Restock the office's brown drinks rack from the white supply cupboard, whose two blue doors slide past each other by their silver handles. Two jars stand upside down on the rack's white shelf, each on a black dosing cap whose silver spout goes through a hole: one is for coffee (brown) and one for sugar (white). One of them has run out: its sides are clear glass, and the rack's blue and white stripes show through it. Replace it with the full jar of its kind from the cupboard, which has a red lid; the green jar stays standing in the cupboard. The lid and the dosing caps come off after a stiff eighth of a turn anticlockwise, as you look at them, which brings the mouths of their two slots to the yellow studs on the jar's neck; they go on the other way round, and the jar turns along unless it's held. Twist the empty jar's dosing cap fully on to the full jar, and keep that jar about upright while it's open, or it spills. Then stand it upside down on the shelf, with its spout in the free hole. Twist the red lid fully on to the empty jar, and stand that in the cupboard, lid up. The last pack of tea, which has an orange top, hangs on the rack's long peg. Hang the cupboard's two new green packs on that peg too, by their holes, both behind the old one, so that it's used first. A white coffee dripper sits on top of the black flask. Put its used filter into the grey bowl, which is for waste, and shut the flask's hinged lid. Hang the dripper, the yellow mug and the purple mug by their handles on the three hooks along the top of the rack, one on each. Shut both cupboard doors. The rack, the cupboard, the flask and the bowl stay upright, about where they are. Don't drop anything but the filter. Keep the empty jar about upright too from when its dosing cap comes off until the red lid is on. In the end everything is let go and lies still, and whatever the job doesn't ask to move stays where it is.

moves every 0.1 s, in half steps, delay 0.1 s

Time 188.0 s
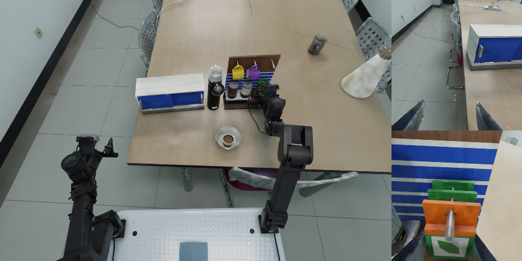C560 R580704424499519598600499502055 L404686350506526596600499494057

hold
hold
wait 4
R501500481
R501500465
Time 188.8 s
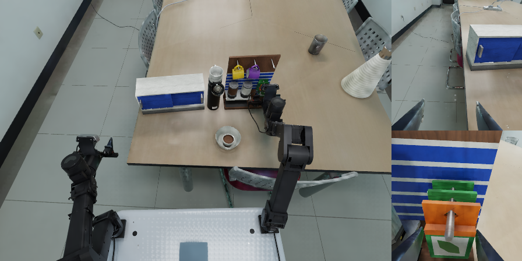C560 R580705423499520598600500502056 L404686350506526596600499494057

R495492439502502499500
R487478427506504498500
R457450437508512500500
R425426451510518499500
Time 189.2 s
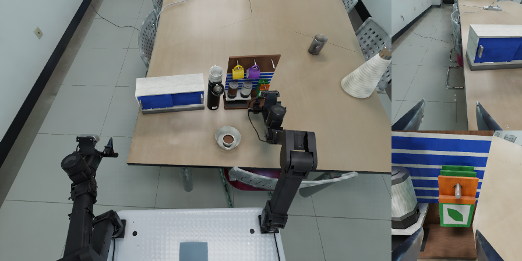C560 R577702411502520598600499498056 L404686350506526596600499494057

R405418461510520499500
R411428461508524498500
R415440466504528499500
R412442471504528499500
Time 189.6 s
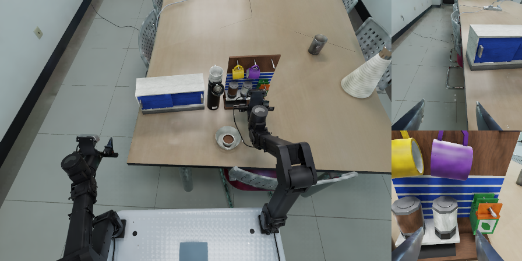C560 R557686404514512598599498486056 L404686350506526596600499494057

R408440478506530498500
R406440481508530498500
R402448488508532498500
R401458494506532498500
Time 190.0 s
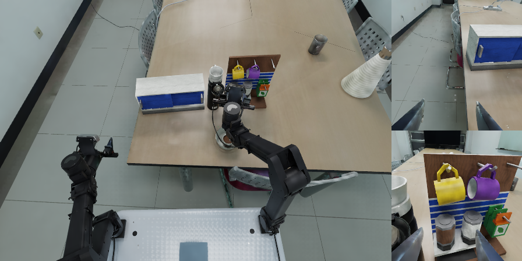C560 R537673402530506595595499470056 L404686350506526596600499494057

R398466504503532497500
R398470512505532497500
R409480524503528495500
R423486530503526495500
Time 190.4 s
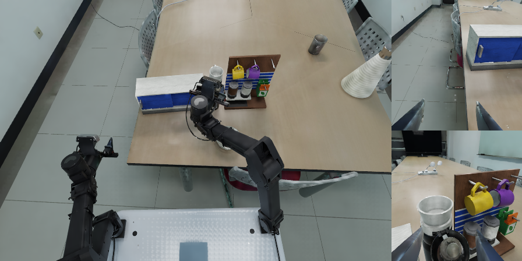C560 R515666404546501589589502454056 L404686350506526596600499494057

R470496535500516494500
R508508537498508494500
R514506523
R510502514
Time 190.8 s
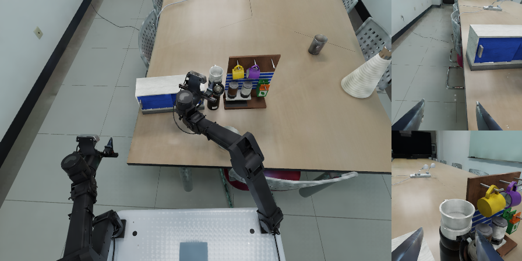C560 R513666410553499585585501447056 L404686350506526596600499494057

R502502506
R494502502
R494502502
R495502503
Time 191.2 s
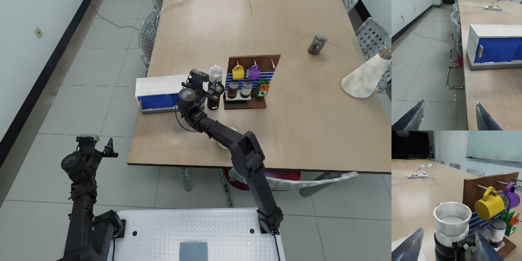C560 R513666411553499585585501447056 L404686350506526596600499494057

R497502503
hold
hold
hold
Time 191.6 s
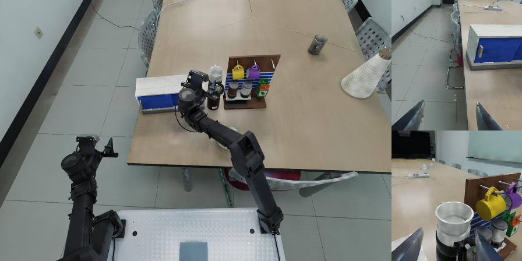C560 R513666411553499585585500447056 L404686350506526596600499494057

R500502500500500500530
R500500500500500500530
R500500500500500500519
hold
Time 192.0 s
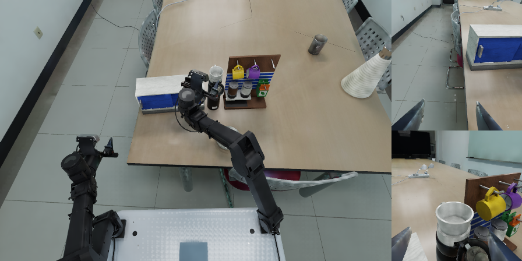C560 R513666411553499585585500447085 L404686350506526596600499494057

hold
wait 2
R508508508
R517514518
R527516532498504501500
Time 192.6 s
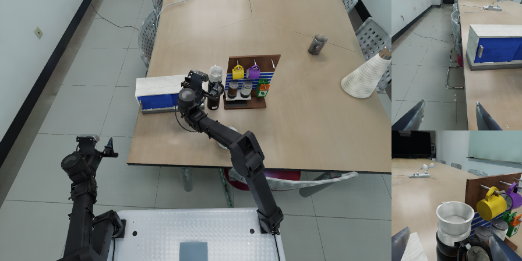C560 R512667412552499586586499448086 L404686350506526596600499494057

R536514542498508501500
R537506546499512502500
R532502545501514502500
R526502535501512502500
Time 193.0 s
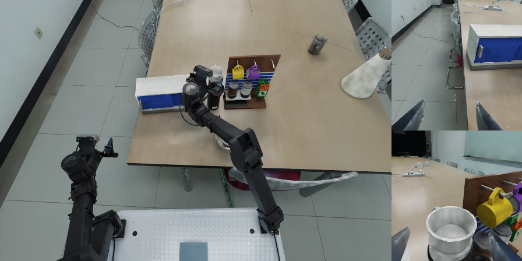C560 R520669421558500582582499442086 L404686350506526596600499494057

R521502524500510500500
R513500511500506500500
R509498504
R506498498
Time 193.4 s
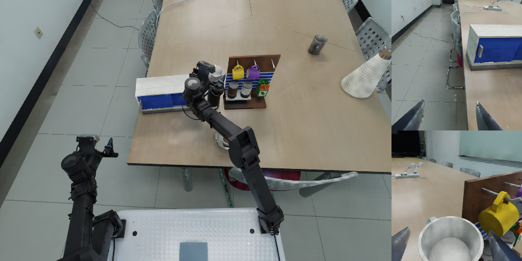C560 R522669424560500580580499440086 L404686350506526596600499494057

R503500497
R504500499
R503498497
R504500499
hold
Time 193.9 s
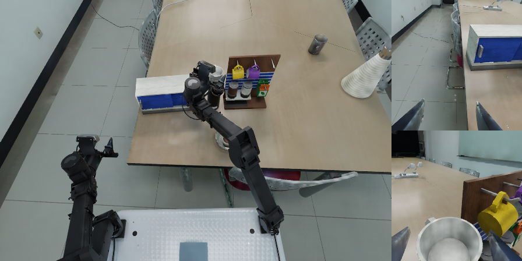C560 R522669424561500580580499439086 L404686350506526596600499494057

hold
hold
R502500499500502500465
R500500500500502500465
R500500500500500500477
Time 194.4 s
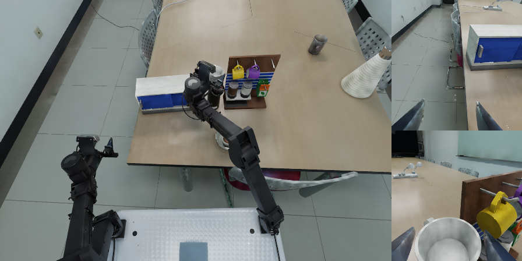C560 R522669424561500579579500439062 L404686350506526596600499494057

R500500500500500500490
R498500501500500500490
R498500501500500500490
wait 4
R500484500500490500490
R498466501500482500490
R498452501500478500490
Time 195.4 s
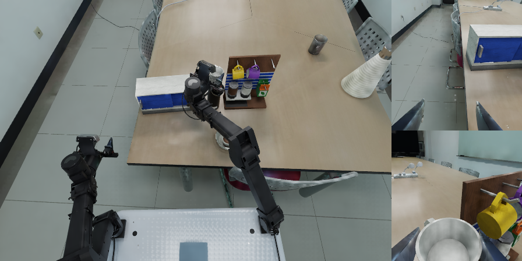C560 R522669424558500582582497442063 L404686350506526596600499494057

R500442500502478501490
R502460499503486503490
R502480499502492501490
R517498479505492511490
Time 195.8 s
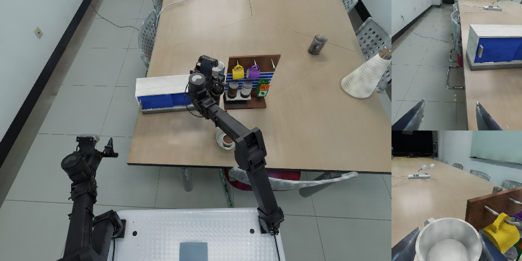C560 R522662424550500586586498450063 L404686350506526596600499494057

R533498459510490522490
R560488427522484544490
R577488406530478558490
R590492410532476566490
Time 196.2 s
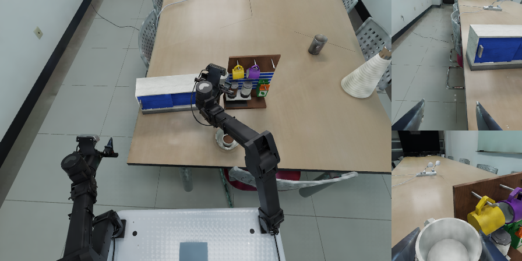C560 R530665411541505591590516459063 L404686350506526596600499494057

R588494424533474570490
R588498448533472572490
R590500466534470574490
R593500484534468576490
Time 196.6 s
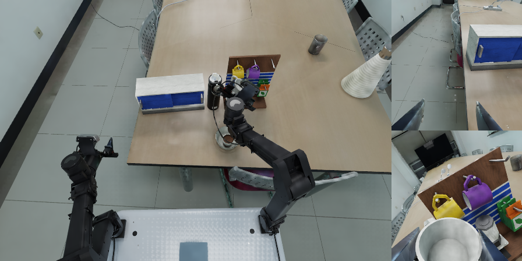C560 R549667400526503597578558477063 L404686350506526596600499494057

R593500492536466575490
R592498497537464577490
R592496497537464577490
R590494497536464575490
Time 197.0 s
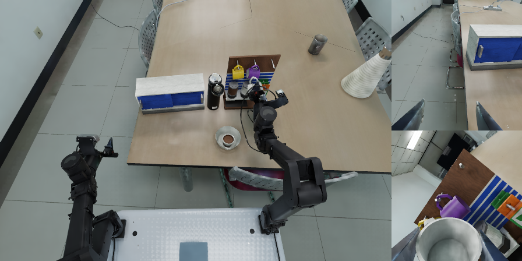C560 R570669400510493599544590502063 L404686350506526596600499494057

R588498496534464574490
R568494499530470560490
R549490504525474547490
R519486511517484527490
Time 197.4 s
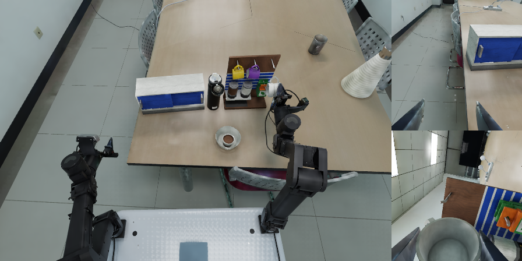C560 R586672401501480598505598520063 L404686350506526596600499494057

R503482518511490510490
R495484522507496502490
R496490524
R496496517
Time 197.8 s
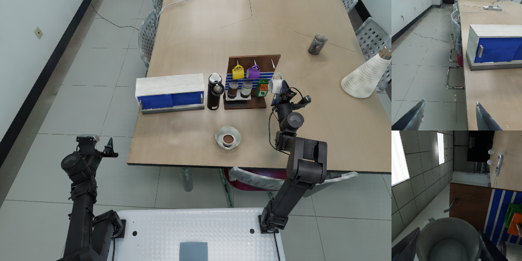C560 R586670405498475597500597525063 L404686350506526596600499494057

R497498513
R500496506
R501496502
R502494499
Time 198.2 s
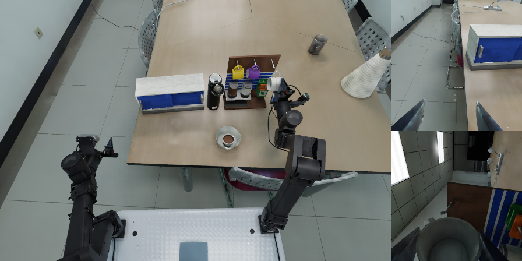C560 R586670407497476597500597524063 L404686350506526596600499494057

R502494499
R502496499
R502496499
R499496498
R499494498
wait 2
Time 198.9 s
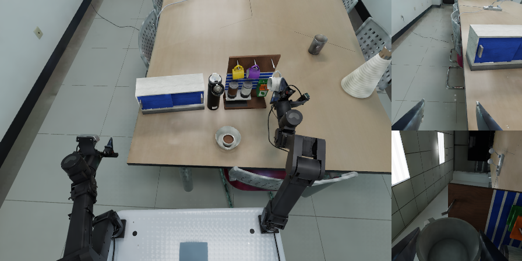C560 R586670407498475597499597525063 L404686350506526596600499494057

hold
R500498523
R498498548498500501490
R498504556
R499512552
R500524539
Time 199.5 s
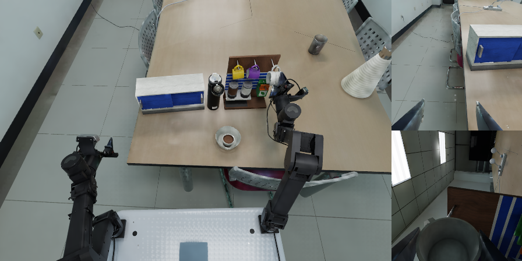C560 R586668416498474597499597526063 L404686350506526596600499494057

R500534531
R498526517
R500508506
hold
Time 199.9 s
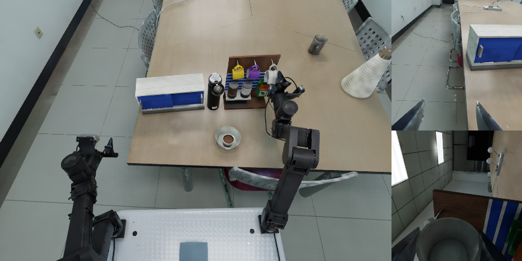C560 R586672419498476597498597524063 L404686350506526596600499494057

hold
hold
hold
hold
hold
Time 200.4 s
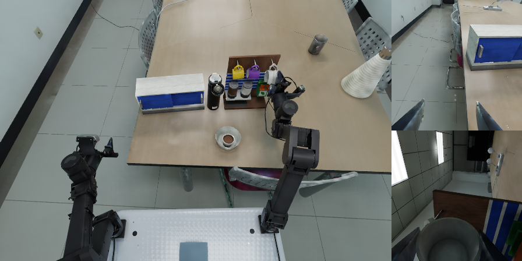C560 R586672419498476597499597524063 L404686350506526596600499494057

hold
R500504500500502500526
R500506500500500500526
R500506500500500500519
R498504501
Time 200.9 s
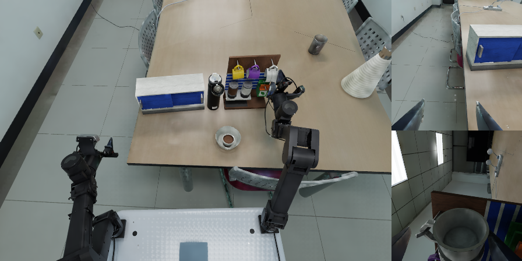C560 R586673420499476597499597524087 L404686350506526596600499494057

R499506482
R499510463
R496514435499500498500
R491510418503500495500
